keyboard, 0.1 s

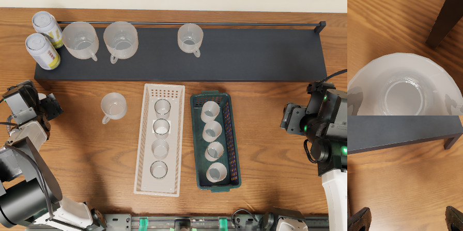R 348 709 247, 10 78 62, 99 0 -15, 70. L -403 885 317, -31 77 55, 88 1 48, 78. Camera 928, 3 95 31, 100 -3 0

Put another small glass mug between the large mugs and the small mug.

R> x1 L> a1 r4 w2 x15
